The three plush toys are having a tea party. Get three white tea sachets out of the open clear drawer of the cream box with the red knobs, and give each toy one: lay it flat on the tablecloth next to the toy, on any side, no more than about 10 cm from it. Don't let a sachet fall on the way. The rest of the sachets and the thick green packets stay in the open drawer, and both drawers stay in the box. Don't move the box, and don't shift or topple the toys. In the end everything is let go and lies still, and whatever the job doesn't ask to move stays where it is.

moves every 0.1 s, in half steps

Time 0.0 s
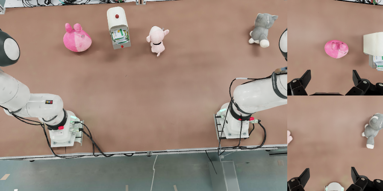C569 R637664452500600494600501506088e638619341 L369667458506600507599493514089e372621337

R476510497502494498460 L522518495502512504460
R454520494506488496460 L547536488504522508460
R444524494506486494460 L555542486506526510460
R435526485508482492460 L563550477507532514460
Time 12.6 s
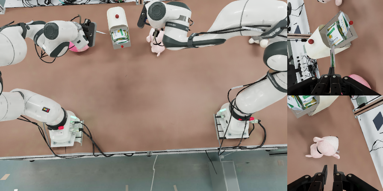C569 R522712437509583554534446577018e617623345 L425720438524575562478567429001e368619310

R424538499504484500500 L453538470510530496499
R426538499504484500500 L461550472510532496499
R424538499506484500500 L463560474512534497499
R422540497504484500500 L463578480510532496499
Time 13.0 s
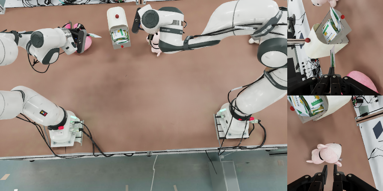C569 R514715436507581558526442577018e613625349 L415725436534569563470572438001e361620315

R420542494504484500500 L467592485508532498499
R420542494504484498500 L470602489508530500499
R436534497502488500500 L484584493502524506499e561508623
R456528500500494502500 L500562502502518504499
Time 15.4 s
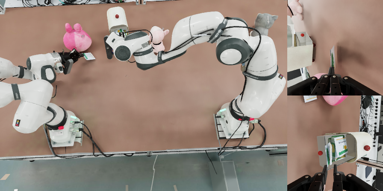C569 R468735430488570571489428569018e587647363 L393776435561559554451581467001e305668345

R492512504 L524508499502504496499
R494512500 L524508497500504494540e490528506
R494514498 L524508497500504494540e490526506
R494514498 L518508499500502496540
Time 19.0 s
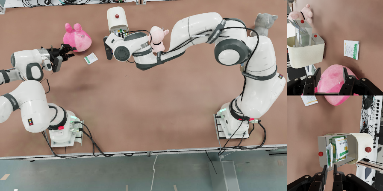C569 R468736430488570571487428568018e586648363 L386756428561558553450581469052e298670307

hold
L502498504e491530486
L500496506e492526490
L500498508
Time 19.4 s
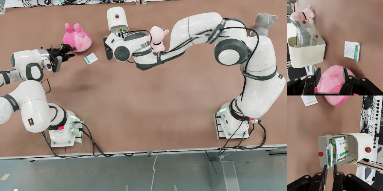C569 R468736430488570571487428568018e586648363 L387756428563557553452582468052e298673305

L498502506
L498504506
L496504504
L498504502
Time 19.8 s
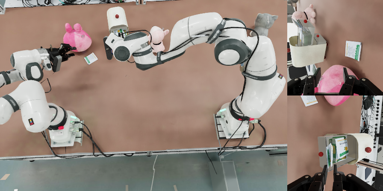C569 R468736430488570571487428568018e586648363 L386756428563556553453583468052e297675305

L500504500
L500504500
L500504500
L500504500
L500504500
L500504500
L500504500
hold
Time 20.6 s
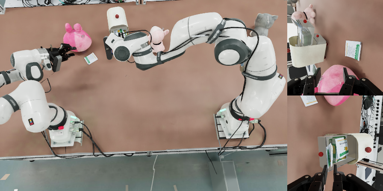C569 R468736430488570571487428568018e586648363 L386756429563556553453583469052e297675305

hold
L500504498
L498504498
L498504498
L498504498
L498504498
R501516516 L498502498
R505532530
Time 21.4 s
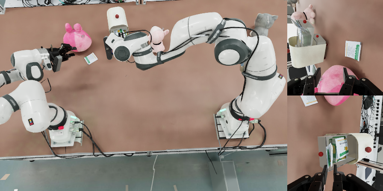C569 R468736431488570571487428569018e586649364 L387756429563556553453582469052e297675306

R502542540
R498548544
R492546542
R486540537
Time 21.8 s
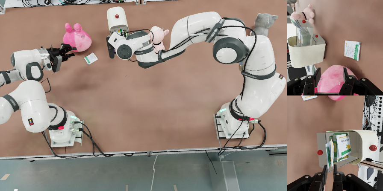C569 R470742436488570570487429569018e586650366 L386756429563557553452582469052e297674306

R481526527
R479514521
R479506515
R481502513
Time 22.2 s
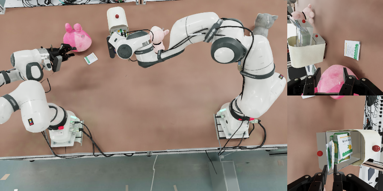C569 R470744437488571570487429569018e585652367 L386756429563557553452582469052e297674306

R481502511
R484504509
R488506505
R492504502
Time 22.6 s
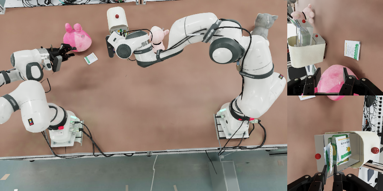C569 R468745438488570570488429569018e584654368 L386756429563557553452582469052e297674306

R496502502502500498482
R500498500502500498482
R504496500500500498483
R506496500
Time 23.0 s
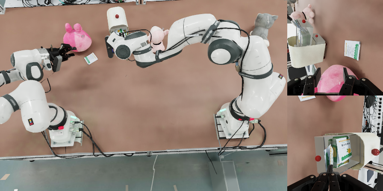C569 R467745439488570571488428568001e583655368 L386756429563557553452582469052e297674306

R508496500
R508496500
R508496500
R506496500
R506496498
R506498498
R507478484
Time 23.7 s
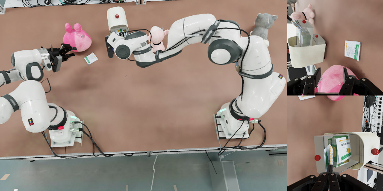C569 R467745439488569571487428568001e583654367 L387756429563557553452582469052e297674306

R509460470
R512434456
R519418443
R525398429
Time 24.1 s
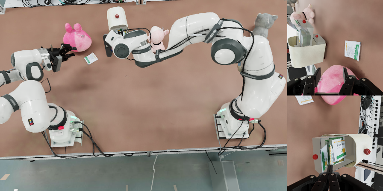C569 R466736435487569572487427568001e585651365 L387756429563557553452582469052e297674306

R531384421
R531414439
R530452459
R525490477
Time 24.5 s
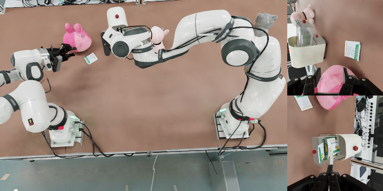C569 R468721428487568572487427567001e589643360 L387756429563557553452582469052e297674306

R521514489
R516520493
R512514493
R508508492
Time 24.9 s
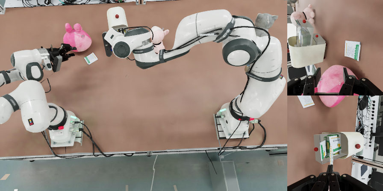C569 R470723427489569571487428568001e590642360 L387756429563557553452582469052e297674306

R502502492
R500496494
R498494496
R500494498
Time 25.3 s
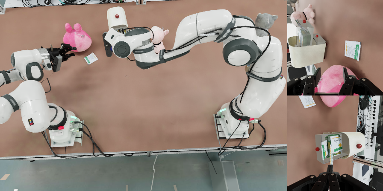C569 R470723426489570571487429569001e590642360 L387756429563557553452582469052e297674306

hold
hold
hold
hold
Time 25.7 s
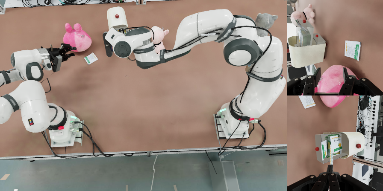C569 R470723426488570571487429569001e591641359 L386756429563557553452582469052e297674306

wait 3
R526494507502508500499
R556486512504514500499
R556484512504514500499
R573478513506518502499
R587476514506522502499
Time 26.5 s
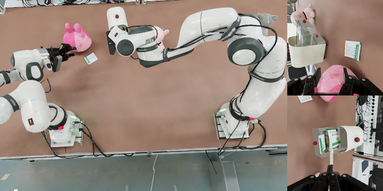C569 R477721429492569571491428569001e594638358 L386756429563557553453582469052e297674306

R572482509506520502499
R580482512506520500499
R587484514506522500499
R591486516506524502499 L520482503492492506466
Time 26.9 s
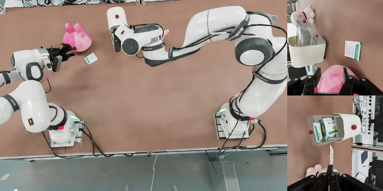C569 R488720430498568573496427568001e599634356 L387756429563556553453582468052e298671307

R593484518508524502499 L542462506483482511466
R581486516508522502499 L552458506479480517466
R580486512508522502499 L564462505471482527481
R578486511506522502499 L566468505468480537500e710258601
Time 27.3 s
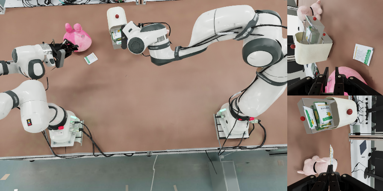C569 R499719433504567574503426567001e603631353 L395746430558561554457579457018e309652316

R570486511506520502499 L552474506472480535500e693312563
R571484513506520502499 L548474506473476533500
R575484513508520502499 L540470510473472529500
R570486511508518502499 L527464515479474521500
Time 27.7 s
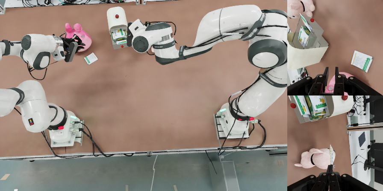C569 R509718435510566575508425565001e607628351 L406742429542577548451564440018e333630321

R576486511508520502499 L535450524481472519500e541476474
R579486514508522502499 L545440530479470517500e521490485
R566486511506518502499 L540440536485476513500
R573488513506520502499 L558432537485476513500
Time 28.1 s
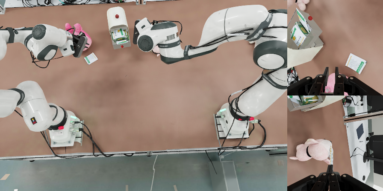C569 R520718437517564575514423563001e610626348 L412740429527587542454549427018e341625319

R579492514508522504499 L571434533483472513500
R564492511508518504499 L559444529488478509500
R570498511508518502499 L573450531506474504500
R576500511508520502499 L579458533520468499500
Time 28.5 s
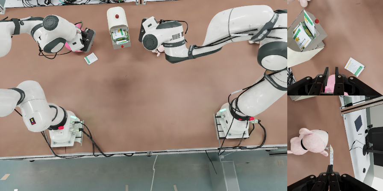C569 R530719439523563574519422560001e613624346 L421735428518590539462543418018e346624320

R558498509508516502499 L557472535520472499500
R565502513508518502499 L562482537526470499500
R571506515508520504499 L568486539532468499500
R556502512508516502499 L556480541528474499500
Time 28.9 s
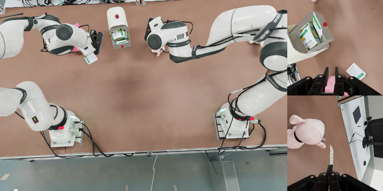C569 R540722441529562573524422557001e615624345 L429736427511587548475550417018e357620320

R563506515508518502499 L572482539530474497500
R567510515510518502499 L582484540532470497500
R556504512510516502499 L568480541530476497500
R563508517510516502499 L578484539532474497500
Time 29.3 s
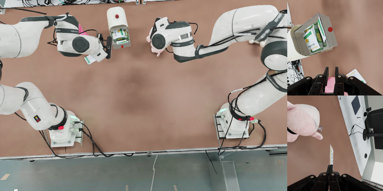C569 R550726443535562570529422555001e616623345 L437739426503582558487558419018e368619322

R567508519512518503499 L586486540534472495500
R553500518512514503499 L572480541530478495500
R555502520512514501499 L584482538530478495500
R553500520512512501499 L586480538530480495500
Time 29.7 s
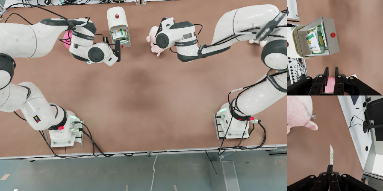C569 R560730444540562567535422551001e617623345 L444742425494576565499565424018e378619326

R551498522514512501499 L586478538530480495500
R535492520514508501499 L576474537526488495500
R529490521514504501499 L572474537524490495500
R523488519514504501499 L564470539522490495500
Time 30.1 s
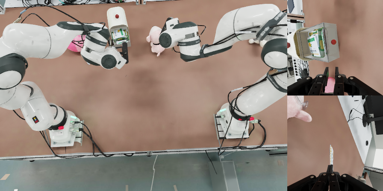C569 R566733445544562565538421549001e618623346 L450744425487571569505570429018e386621329

R521486521512502499499 L562466537522490495500
R519486521512502499499 L563466535522492495500
R515484521512502499499 L561466531520494495500
R513484521514502501499 L559468529518494493500
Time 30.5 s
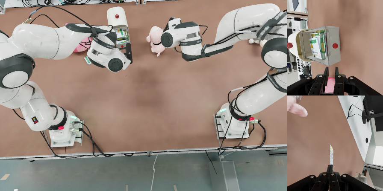C569 R570734445546561564539421547001e619623346 L453745426483568572508574433018e390622331

R513484521514500501499 L557468529518494493500
R513486521514500499499 L555466528518494493500
R509484520512500499499 L551466526516494495500
R501482518512498499499 L547464526514496495500
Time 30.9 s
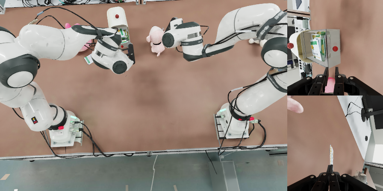C569 R573735446548561564540421546001e619623346 L456746426481565574511576436018e394623332

R497480518512498501499 L543462526512498495500
R493478518512496501499 L539462526510500494500
R493478518512496499499 L537460526510500494500
R493478518510496498499 L537460524510500494500
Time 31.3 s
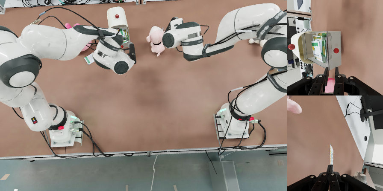C569 R573734447547560565540420544001e619623346 L458745427481564575511577437018e395623332

R495482514508498498499 L533464521508500494500
R496486508506498500499 L521478515506500496500
R496492506 L508492508
R496496502 L498502504
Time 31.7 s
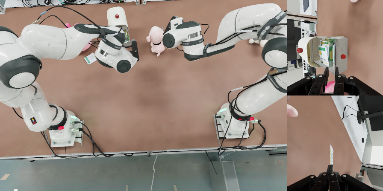C569 R573732448547558567540419542001e619623346 L461741429482562577513579440018e395623332

L496506502
L498504502
L500500500
hold
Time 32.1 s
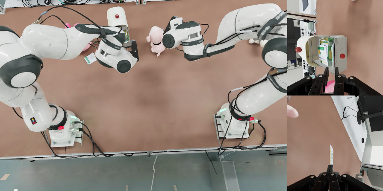C569 R572732448546557567540418542001e619623346 L461742429482562576513579440018e396623332

L502496500
L502496500
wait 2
R528512505502508500499 L495510514
R556524510502514500499 L489522526
R554524510502512500499 L489524528
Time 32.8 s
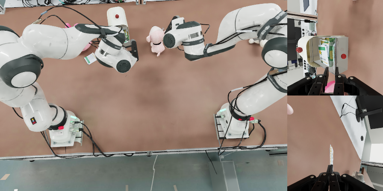C569 R576733449549557566541418540001e619623346 L460742430482561577513579440018e396624333

R565532515502514500499 L489532530
R571536517502516500499 L493534532
R557532515502514500499 L497528528
R565538517502514502499 L497526528
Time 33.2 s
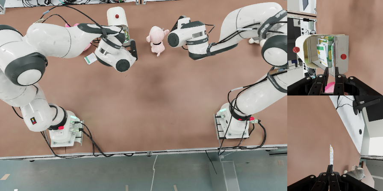C569 R586736450554555563544417535001e620623347 L459745433481561577513579440018e399625335

R569542519502516502499 L497526530
R555538516500514502499 L499520526
R561544519500514502499 L499516520
R565548521500516502499 L499512514
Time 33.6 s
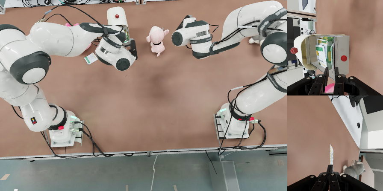C569 R596739452559554560547417529001e621623349 L458747436481561577513579441018e400626336

R551542518500512502499 L500510510
R559546519500514502499 L500508508
R565548521500516502499 L498506506
R553544516500512504499 L500506504
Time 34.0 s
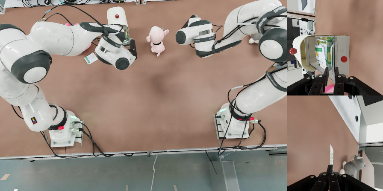C569 R606743454564553556549416524001e621624352 L458748437482561577513579440018e400626337

R561546519500514504499
R567550519500516504499
R551544516500512504499 L504500498
R559548519500514504499
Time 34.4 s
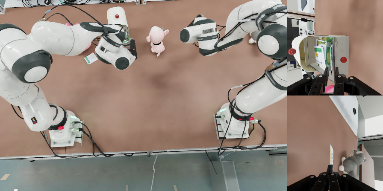C569 R616746456568552552551416519001e622625355 L459749437482562577513579440018e401626337

R565552521500516504499
R551546518500512504499
R559550521500514504499 L496498500500498500482
R565552525502516504499 L496498500500498500482
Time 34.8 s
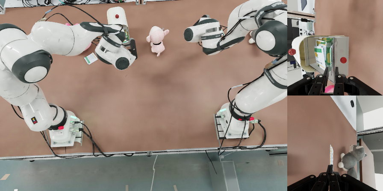C569 R626750457572551547552416513001e623626359 L459748437482562577513579440011e401626337

R549544522500512504499 L498498500500500500482
R557548527500514506499
R563552529502516506499
R551546526502514504499
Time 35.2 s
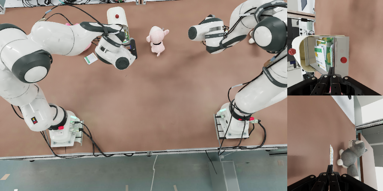C569 R635753459575551542553416507001e623628363 L459748437482562577513579440001e401626337

R559550529500514504499
R565554529500516504499
R551548526500512504499
R559552529502514506499 L503484484
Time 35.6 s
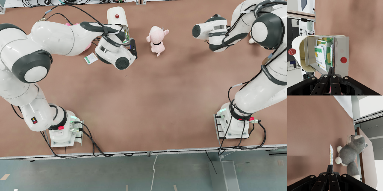C569 R645757461578551537554416502001e624630367 L459748437482562577513579440001e401626337

R565554529502516506499 L505470468
R551548526502514504499 L503468468
R561550529502516504499 L504444456
R561552529502516504499 L498430448
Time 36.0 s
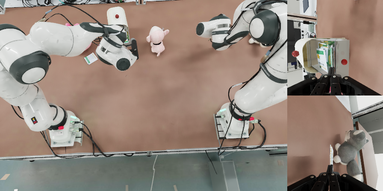C569 R654761462580550532554416496001e626632372 L462745435484561578513579441001e399625336

R553550526502512504499 L490430448
R547548524500510506499 L486430443
R537546522500508506499 L480438445496498504499
R529542519500508504499 L478448447496498504499
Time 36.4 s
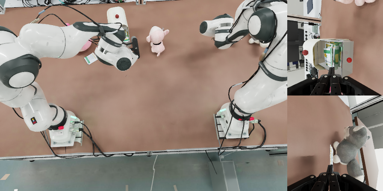C569 R662764464582550528554416492001e627635376 L463736431484560578514580442001e394623332

R523538517500506504499 L480458451494498504499
R519536517500504504499 L480466455494498504499
R515534515 L480472459494498504499
R515534513500504504499 L482474463494498504499
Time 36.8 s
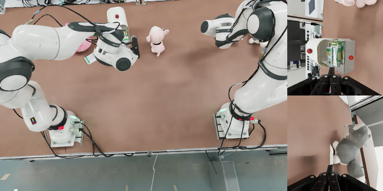C569 R664766465583550526554416490001e627636378 L463732429484560579514580442001e391622329

R513532513 L482476463494498506499
R513532513 L482476463494498506499
R515534513498504504499 L482476463494500504499
R511532513 L482482465494500504499
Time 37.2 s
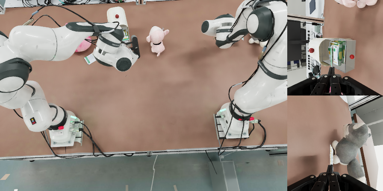C569 R666767465583550525554416489001e627637379 L464729427483559579514580442001e390621328

R507530512 L481486467492500504499
R504528510 L479492469492498504499
R502528508 L479494471494498504499
R502526508 L481494473494498504499
